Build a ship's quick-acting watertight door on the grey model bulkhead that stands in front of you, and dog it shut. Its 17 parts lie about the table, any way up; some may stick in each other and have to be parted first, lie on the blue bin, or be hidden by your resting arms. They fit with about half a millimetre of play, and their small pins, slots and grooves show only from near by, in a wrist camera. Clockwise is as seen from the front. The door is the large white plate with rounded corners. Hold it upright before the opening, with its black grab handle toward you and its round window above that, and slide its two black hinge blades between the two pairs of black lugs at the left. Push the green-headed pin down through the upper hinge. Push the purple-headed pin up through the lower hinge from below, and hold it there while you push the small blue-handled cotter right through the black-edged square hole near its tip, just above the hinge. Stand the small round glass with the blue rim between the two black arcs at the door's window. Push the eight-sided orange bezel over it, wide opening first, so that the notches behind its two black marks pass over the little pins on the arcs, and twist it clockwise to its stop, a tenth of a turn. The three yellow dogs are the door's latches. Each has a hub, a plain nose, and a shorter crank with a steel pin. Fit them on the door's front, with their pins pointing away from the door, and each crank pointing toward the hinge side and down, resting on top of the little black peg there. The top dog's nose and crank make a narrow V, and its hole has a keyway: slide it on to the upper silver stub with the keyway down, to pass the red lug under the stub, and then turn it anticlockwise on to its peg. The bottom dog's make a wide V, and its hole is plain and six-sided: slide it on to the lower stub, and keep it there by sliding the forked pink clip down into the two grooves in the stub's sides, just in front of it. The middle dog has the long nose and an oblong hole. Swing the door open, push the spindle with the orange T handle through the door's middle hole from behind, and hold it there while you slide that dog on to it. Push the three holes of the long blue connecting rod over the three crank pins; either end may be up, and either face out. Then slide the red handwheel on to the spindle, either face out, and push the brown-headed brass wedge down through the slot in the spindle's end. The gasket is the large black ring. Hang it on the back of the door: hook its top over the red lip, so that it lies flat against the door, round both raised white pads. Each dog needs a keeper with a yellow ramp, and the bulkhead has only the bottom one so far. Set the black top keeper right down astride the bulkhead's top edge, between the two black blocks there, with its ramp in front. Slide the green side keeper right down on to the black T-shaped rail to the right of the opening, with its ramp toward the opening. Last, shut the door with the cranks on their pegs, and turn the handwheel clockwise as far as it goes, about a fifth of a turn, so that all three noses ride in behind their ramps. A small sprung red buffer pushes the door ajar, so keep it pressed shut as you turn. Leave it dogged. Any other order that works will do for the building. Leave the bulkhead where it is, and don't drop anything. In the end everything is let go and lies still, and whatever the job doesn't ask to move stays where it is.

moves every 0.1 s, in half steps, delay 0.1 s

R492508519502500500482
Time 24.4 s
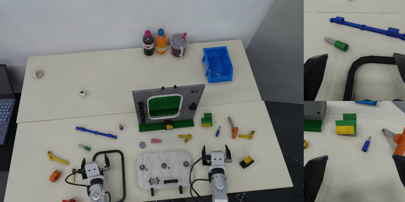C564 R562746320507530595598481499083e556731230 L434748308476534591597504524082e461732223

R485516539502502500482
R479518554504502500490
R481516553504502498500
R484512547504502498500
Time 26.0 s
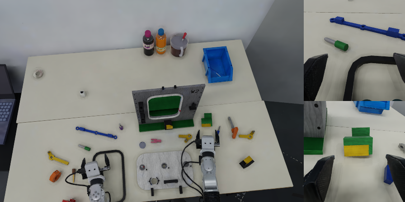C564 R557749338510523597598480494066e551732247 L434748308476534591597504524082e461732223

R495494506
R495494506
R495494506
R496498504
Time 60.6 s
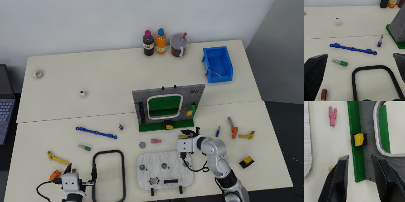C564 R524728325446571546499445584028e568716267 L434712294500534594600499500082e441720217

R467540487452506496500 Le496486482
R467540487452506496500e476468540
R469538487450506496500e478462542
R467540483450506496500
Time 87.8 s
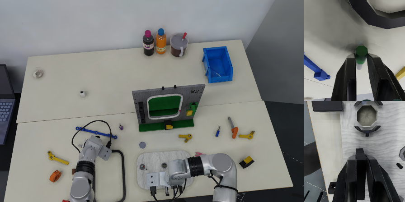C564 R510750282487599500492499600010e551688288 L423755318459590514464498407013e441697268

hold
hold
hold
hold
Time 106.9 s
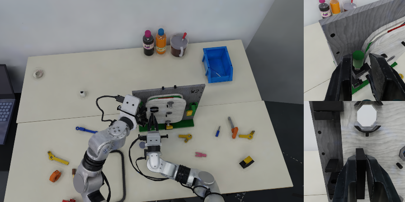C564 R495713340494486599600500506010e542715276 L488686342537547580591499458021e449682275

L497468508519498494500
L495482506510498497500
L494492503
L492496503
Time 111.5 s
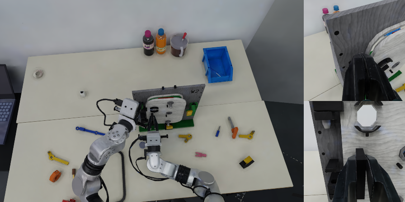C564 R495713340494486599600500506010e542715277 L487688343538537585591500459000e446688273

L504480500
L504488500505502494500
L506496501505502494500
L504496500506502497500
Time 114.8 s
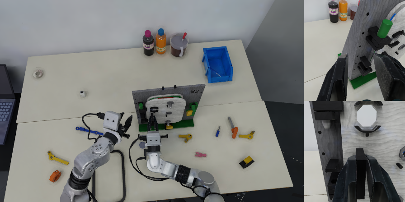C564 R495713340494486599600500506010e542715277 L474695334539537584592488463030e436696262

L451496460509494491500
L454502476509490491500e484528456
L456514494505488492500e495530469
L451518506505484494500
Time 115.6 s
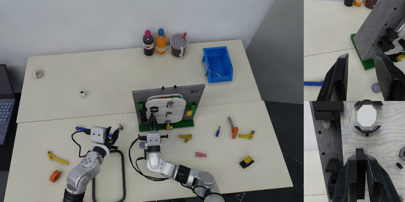C564 R495713340494486599600500506010e542715277 L460713328530542586595479477030e432706249

L461548529506480503500
L465548527508480505500
L472550524509482507500
L478550522511484511500
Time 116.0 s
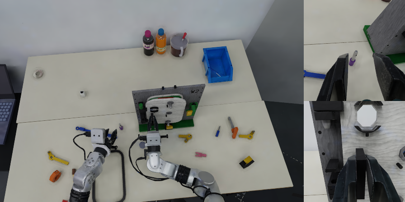C564 R495713340494486599600500506010e542715277 L455729331520545587597479488030e436713247

L482552519511486513500
L491546515513490515500
L499540510513494517500
L505528508515496515500
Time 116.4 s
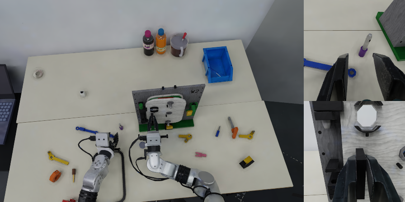C564 R495713340494486599600500506010e542715277 L454741332513546588599485493030e439718246

L503518508515498513500
L501500510513498509500
L501494510513500509500
L505492508513500509500
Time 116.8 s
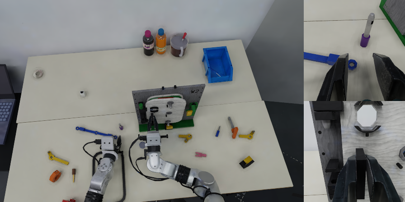C564 R495713340494486599600500506010e542715277 L456749331510545589599492493030e442721245

L505492508513500507500
L505488508511500507500
L505488508511500507500
L505488507511500507500
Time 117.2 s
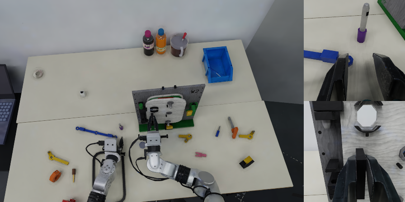C564 R495713340494486599600500506010e542715277 L458751331510544589600495492030e443722245

L505488507512500505500
L503484508512500505500
L501480510512500503500
L497478512510500501500
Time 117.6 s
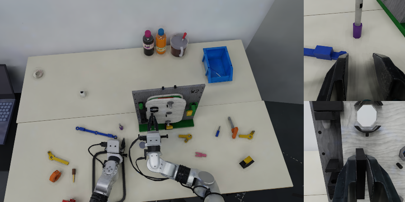C564 R495713340494486599600500506010e542715277 L459753330509544589600498491030e444723244

L497476512510500501500
L497474512510500501500
L497472512510500501500
L497472512510500501500
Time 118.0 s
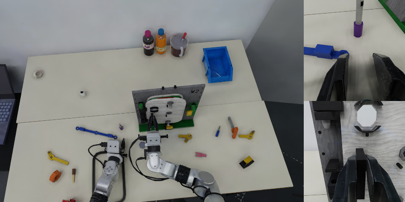C564 R495713340494486599600500506010e542715277 L459754330509544589600498491030e444723244

L499476510510500501500
L499482508508500501500
L497488506
L500494502
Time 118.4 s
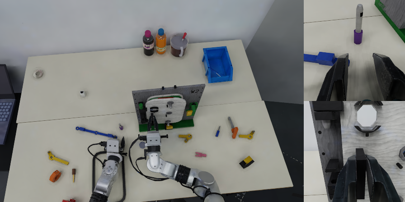C564 R495713340494486599600500506010e542715277 L459751331509540591600499491030e444723244

hold
hold
hold
hold
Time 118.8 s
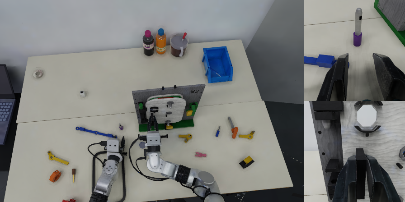C564 R495713340494486599600500506010e542715277 L459750331509539591600499490030e444723245

L500508518
L501514534
L499520532
L500524524
L500520522
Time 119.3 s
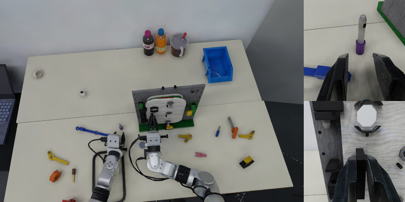C564 R495713340494486599600500506010e542715277 L459751337508539592600499491030e446723249

L502516522
L503516516
L505514514
L505510512
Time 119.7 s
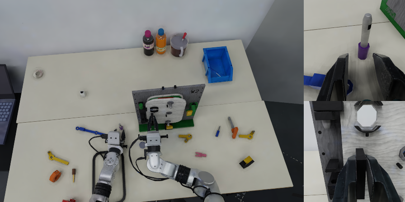C564 R495713340494486599600500506010e542715277 L459753341508539592600499492030e449722253

L505510512
L505510512
L505510510
L506508505
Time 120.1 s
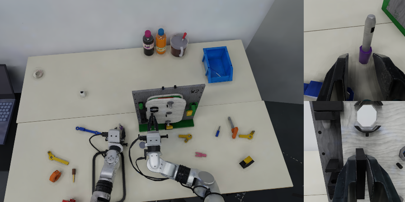C564 R495713340494486599600500506010e542715277 L458754343508539592600499492030e450722255

L506504503
L508504501
L508504501
L508502501
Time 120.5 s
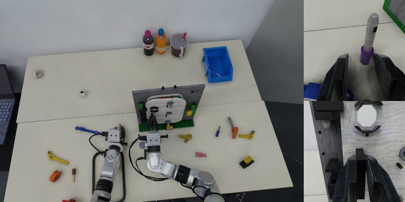C564 R495713340494486599600500506010e542715277 L458755343508539592600499492030e451722256

L506500501
hold
hold
L502500500500500500475
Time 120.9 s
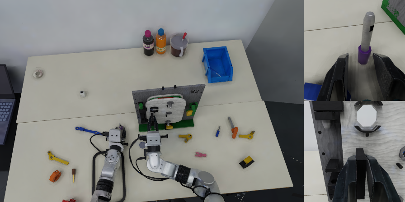C564 R495713340494486599600500506010e542715277 L459755343508540591600500491030e451722256

L502500500500500500475
L500500500500500500488
L500500500500500500493
L500500500500500500493
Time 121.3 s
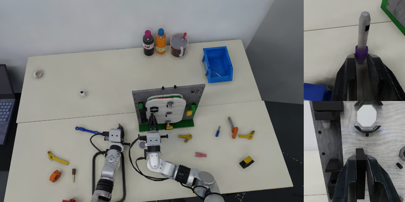C564 R495713340494486599600500506010e542715277 L459755343508540591600500491013e451722256

L500500500500500500493
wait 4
L500480500
L500460500
L513450487500508500490
L527456472500514498490
L544464458500524500490
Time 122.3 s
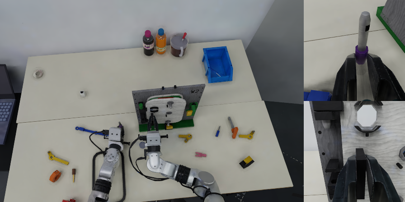C564 R495713340494486599600500506010e542715277 L461749342511539591599501487013e448721255

L559472451500532500490
L550480462500528500490
L550488482498532498490
L552492501498536496490
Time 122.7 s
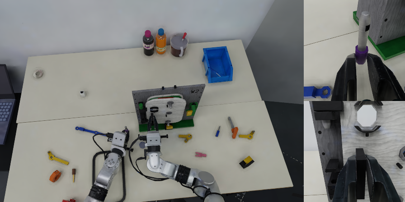C564 R495713340494486599600500506010e542715277 L470743335528539588595503469013e444719252

L551502517498536496490
L540510524498530496490
L532514525500524498490
L518514520500516498490
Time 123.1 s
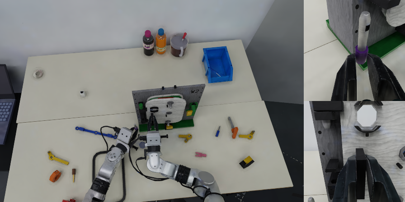C564 R495713340494486599600500506010e542715277 L479743338546538580587499451013e445718256

L515512513500512500490
L511510509500510500490
L511506507500510500490
L511506507500508500490
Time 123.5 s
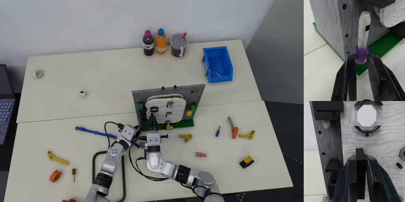C564 R495713340494486599600500506010e542715277 L483745340553538576582499443013e448717260

L509504507500506500490
L512504505500506500490
L512504505500508500490
L506502505
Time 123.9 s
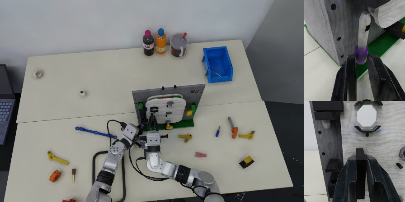C564 R495713340494486599600500506010e542715277 L487746341558539572579498438013e450717262

hold
L496500502
L498498504
L498498504
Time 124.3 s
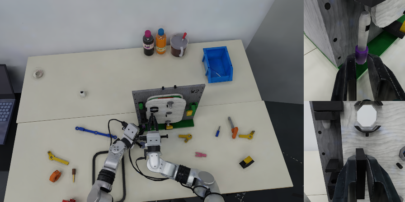C564 R495713340494486599600500506010e542715277 L487746341558539571578498437013e451716263

hold
hold
hold
hold
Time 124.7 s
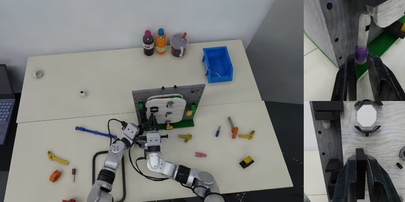C564 R495713340494486599600500506010e542715277 L487746341558539572578498437013e451716263

L502500498
L504500498500500502490
L504494498
L502492496
L500494496
hold
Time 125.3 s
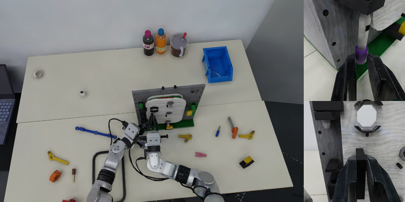C564 R495713340494486599600500506010e542715277 L488745341559539571577499437013e451716263

hold
hold
hold
hold
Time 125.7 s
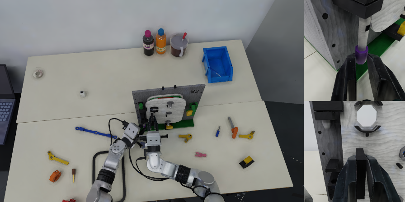C564 R495713340494486599600500506010e542715277 L488745341559539571577500437013e451716263

hold
L500494500
L500486500
L500486500
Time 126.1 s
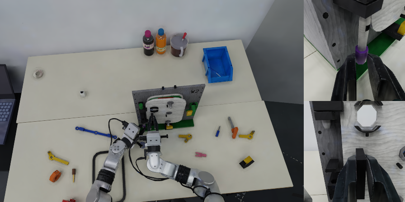C564 R495713340494486599600500506010e542715277 L487745341558540571577499437013e450716263

L502488502
L502492502
L502492502
L502492502
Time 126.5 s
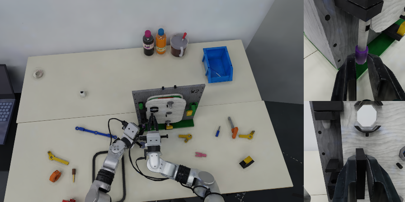C564 R495713340494486599600500506010e542715277 L487744341558540571578499437013e450716263

L502492502
L502492502
L502494502
L502494502
L502494502
L502494502
L502494502
L502496502
L500496502
hold
